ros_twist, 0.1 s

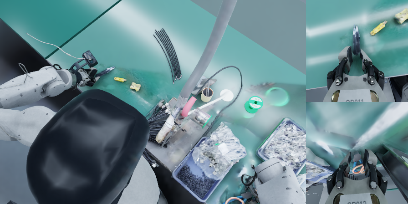R 354 -365 14, -4 -8 -100, -38 -92 9, 36. L 312 444 24, 74 -9 -67, -18 -98 -7, 22. Camera 17 -169 1094, 31 28 -91, 67 -74 0

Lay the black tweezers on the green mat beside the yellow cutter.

right_twist: {linear: {x: 0.000, y: 0.000, z: 0.000}, angular: {x: -0.06, y: 0.00, z: 0.06}}
right_gripper: {position: 0.029}
left_twist: {linear: {x: 0.000, y: 0.000, z: 0.000}, angular: {x: 0.00, y: 0.00, z: 0.00}}
left_gripper: {position: 0.037}
